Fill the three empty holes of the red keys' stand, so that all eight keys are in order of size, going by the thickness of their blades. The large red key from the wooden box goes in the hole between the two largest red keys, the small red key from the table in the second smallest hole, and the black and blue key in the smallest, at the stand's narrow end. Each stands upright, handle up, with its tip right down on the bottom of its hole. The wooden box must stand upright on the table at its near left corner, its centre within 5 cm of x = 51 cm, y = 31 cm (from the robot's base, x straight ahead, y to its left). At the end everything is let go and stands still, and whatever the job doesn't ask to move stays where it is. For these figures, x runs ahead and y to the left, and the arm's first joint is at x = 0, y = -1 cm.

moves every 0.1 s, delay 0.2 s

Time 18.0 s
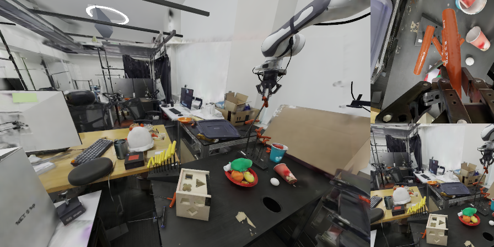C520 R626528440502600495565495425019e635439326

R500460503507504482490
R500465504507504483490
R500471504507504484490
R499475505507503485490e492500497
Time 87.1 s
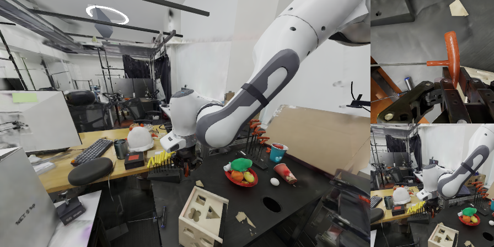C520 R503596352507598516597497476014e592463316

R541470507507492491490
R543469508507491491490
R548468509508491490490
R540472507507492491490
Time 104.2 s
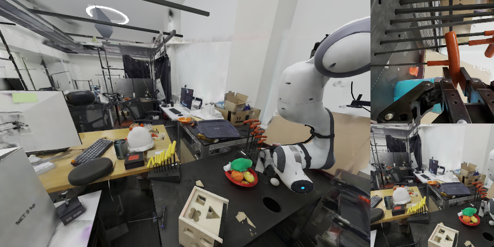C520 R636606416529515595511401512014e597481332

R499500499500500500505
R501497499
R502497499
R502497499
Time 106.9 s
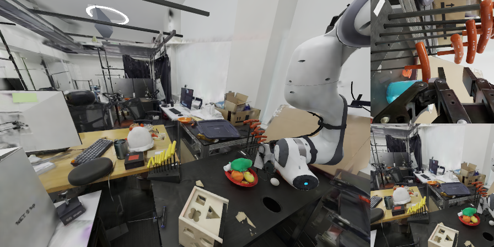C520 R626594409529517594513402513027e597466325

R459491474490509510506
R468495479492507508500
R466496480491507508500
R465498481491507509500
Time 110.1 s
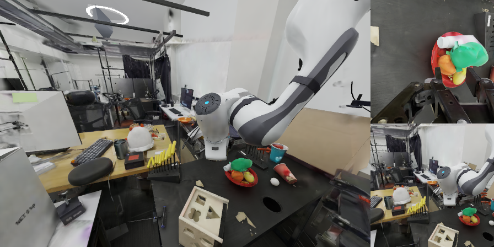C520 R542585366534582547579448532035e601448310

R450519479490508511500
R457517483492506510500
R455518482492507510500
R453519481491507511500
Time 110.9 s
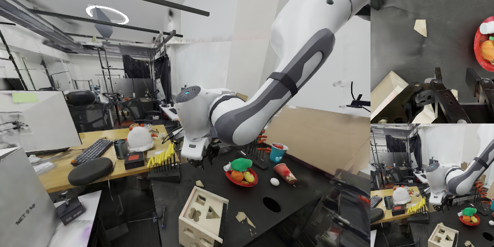C520 R522589355525592531590466529035e596455312

R448520477491509511500
R456519481493508510500
R454519480493509510500
R453520479492510511500
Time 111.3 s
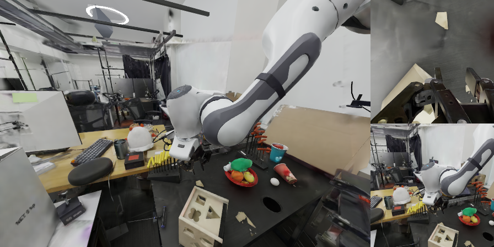C520 R511591349519595523593475526035e593459313

R448520476491511512500
R455518480493510510500
R454519480493510510500
R452520478493510511500
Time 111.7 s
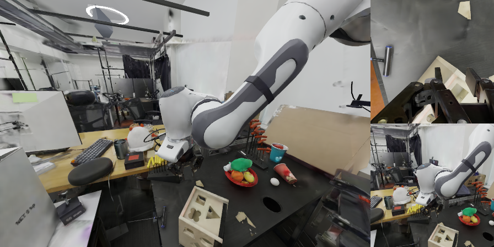C520 R501594343513598516596484522035e591464314

R447520475492511512500
R455518479493509510500
R455523479493509509500
R454528478493510509500
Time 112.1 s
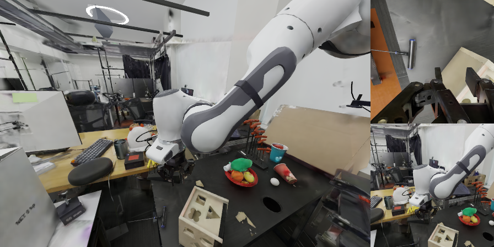C520 R491596337506599508598493517035e588470315

R454530478494510510500
R463537482495508508500
R474541486497507506500
R481540491498506504500
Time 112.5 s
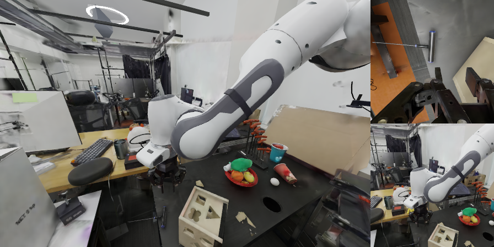C520 R482601332499600502599501511035e585477315

R485532494499505504500
R486527496500504503500
R487523497501504503500
R488521498501504503500
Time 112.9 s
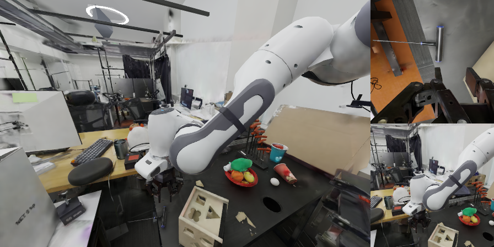C520 R480610330497600499600503509035e583484316

R489520498501503502500
R490520498502503502500
R490520498502503502500
R490520498502503502500
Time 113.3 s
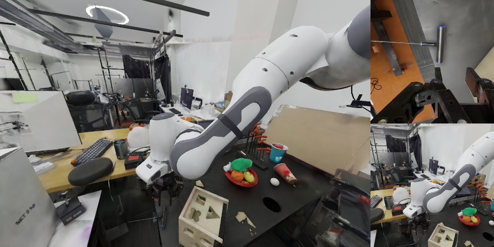C520 R480613330497600498600503508035e583487316

R489519498502503503500
R489516499502503503500
R489513499502503502500
R489511499503502502500
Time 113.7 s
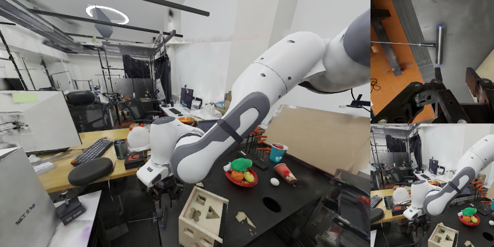C520 R481616329497600498600504508035e582489316

R489510499503502502500
R490509499503502502500
R490509499502502502500
R491509499502502502500
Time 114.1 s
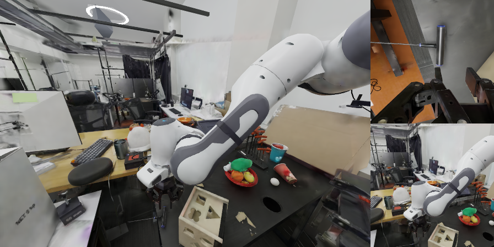C520 R480617330496600498600504508035e582490316

R493507499
R496504500
hold
hold
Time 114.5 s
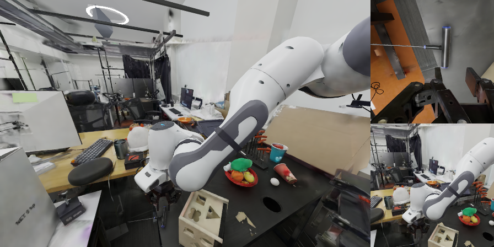C520 R478619329495600500600505507035e581492314

R501498501
R502498500
R502499499
R502499499
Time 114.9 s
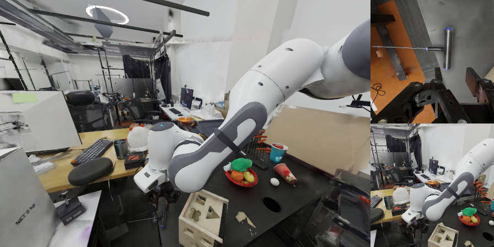C520 R477620330494600500600506506035e580493314

R502499499
R502499499
R502499499
R502499499
R502512498
R501525498
R500536498
R497540499
R494534501
R491529502
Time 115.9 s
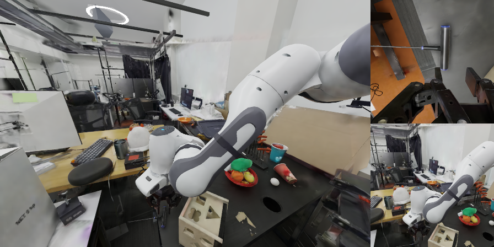C520 R479625328496600499600505505035e580496314

R490523502
R489517503
R490515503
R491514503
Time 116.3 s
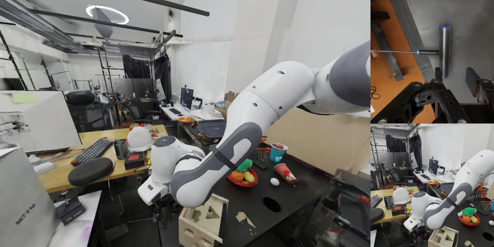C520 R479633328496600498600505504035e580503313

R492514503
R493514503
R493512503
R494512502
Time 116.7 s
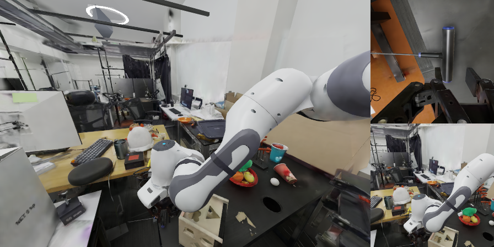C520 R479636328495600499600505504035e579506312

R494511502
R494509502
R494507502
R495505502
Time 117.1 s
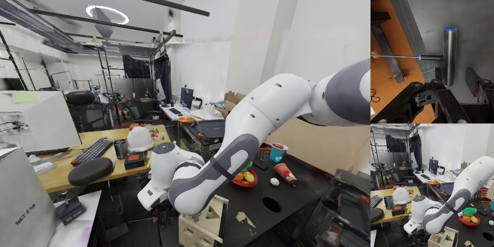C520 R478638328495600499600505504035e579509311

R496504502
R496504502
R496503502
R497503502
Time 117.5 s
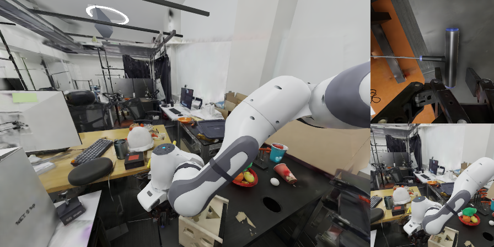C520 R478639328494600499600506504035e579510311

R498503501
hold
hold
hold
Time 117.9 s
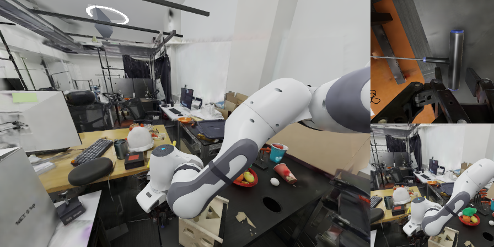C520 R477640329494600500600506506035e579512310

R502499500
hold
hold
hold
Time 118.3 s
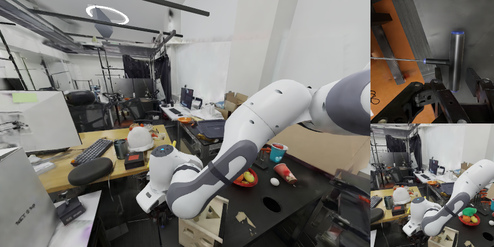C520 R477640329494600500600506506035e579513310

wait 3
R501499499500501499466
R501499499500501499466
R501499500500501500469
R500498500500501500478
R500498500500501500485
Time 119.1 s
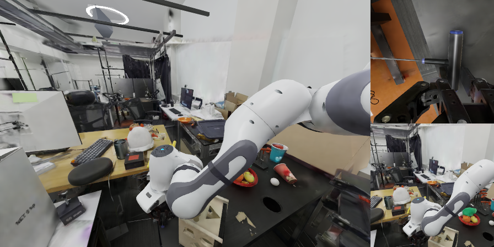C520 R477640329495600500600505506019e579513310

R500498500500501500485
R500498500500500500485
hold
hold
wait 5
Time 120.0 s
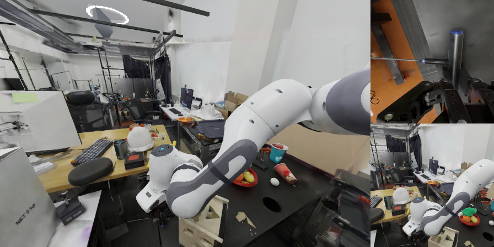C520 R477640329495600500600505506015e579512310

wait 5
R501490501
R501479501
R500462502
R500449503
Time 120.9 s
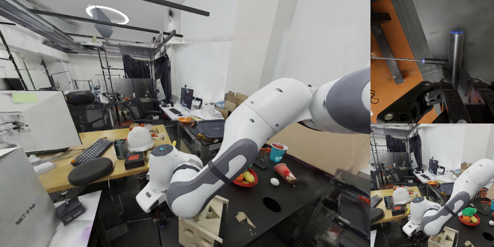C520 R477639328495600500600505506015e579511310

R500438503
R502432502
R511430502500500498490
R520431503500499496490
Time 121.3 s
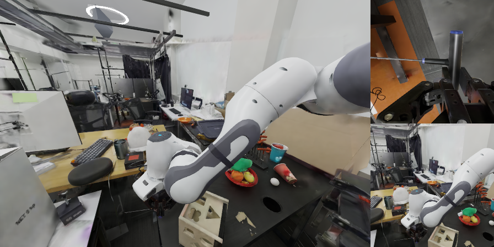C520 R475625330494600501600506506015e579500312

R541440506502498493490
R557448509503497491490
R562459509504496491490
R561466509504496492490
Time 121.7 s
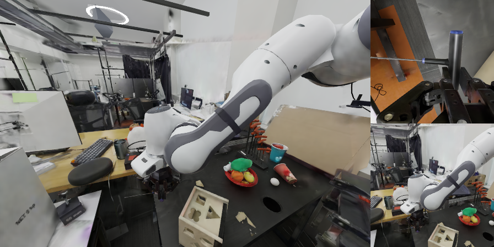C520 R479606333497600503600502507015e583483314

R556471509505496492490
R542479507505496494490
R538479508505495495490
R537478508505495495490
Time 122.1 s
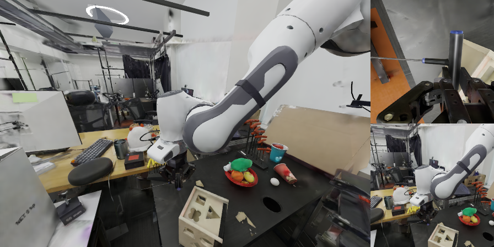C520 R495596336506600506599494508015e589467315

R540475510506495494490
R532478510505495496490
R533477511505495495490
R535477511505495495490
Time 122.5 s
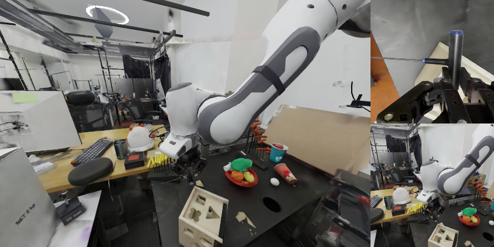C520 R506591338512599509599487510015e594458314

R539477513506494494490
R530481510505494496490
R532481511505493495490
R534481512505493494490
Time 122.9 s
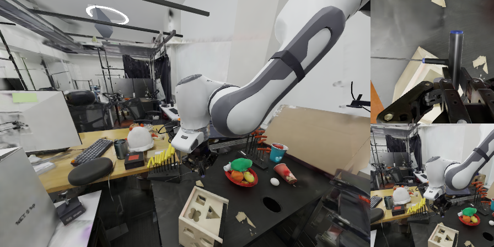C520 R517585341517598514598481510015e599451312

R538480514505492493490
R529483512504493495490
R530483513504492494490
R533483514505492494490
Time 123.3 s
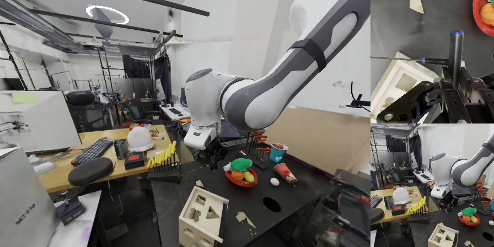C520 R528581344523595518596474511015e604445310

R537483516506491493490
R529486513504492494490
R530486514504492494490
R532486515505491493490
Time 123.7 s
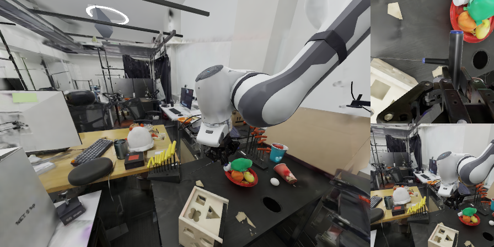C520 R540577348529593524594467512015e608440307

R537487517506491492490
R528489514504492493490
R529489515504492493490
R530489516505491493490
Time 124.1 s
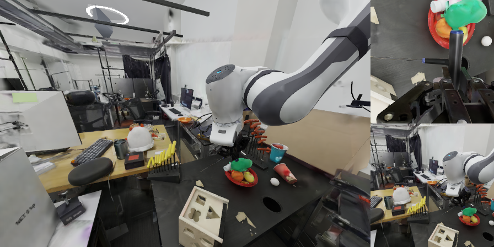C520 R551574352535589529590460514015e612436305

R535490519505491492490
R527491515504492493490
R528492516504492493490
R530492517505491492490
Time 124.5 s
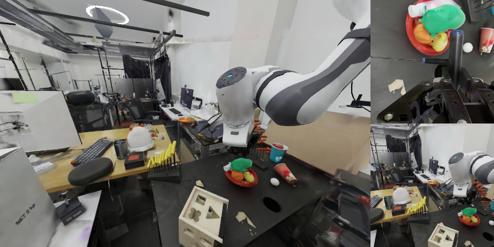C520 R563572356541584535587452514015e616434303

R534493519506491491490
R526494516505492493490
R526495516505493493490
R528495518506493493490
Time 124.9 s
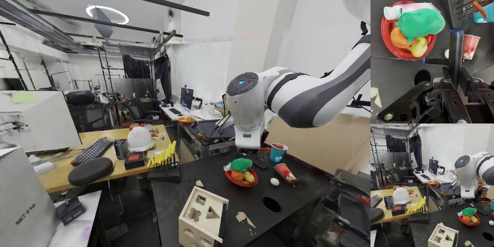C520 R575571360547579540581444516015e618432302

R533495520507492492490
R525496517505493494490
R526497517505493493490
R527497518506493493490
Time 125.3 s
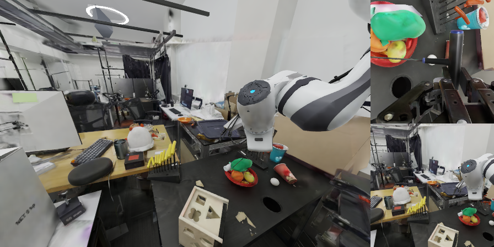C520 R586571364551572546575436516015e620431301

R532497521507493491490
R524498517506494493490
R524499518506494493490
R526499520506493493490
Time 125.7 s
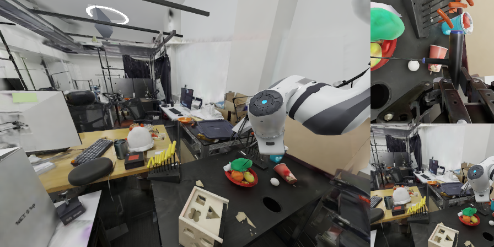C520 R598570368556565552569429515015e622430302

R531499522507492492490
R523500518505494494490
R524501518505494493490
R525500520506493492490
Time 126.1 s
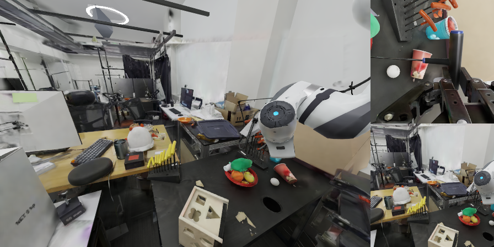C520 R609570372559557558562423513015e622430303

R530501523507492491490
R523504519505494493490
R524508520504494493490
R525510522505494493490
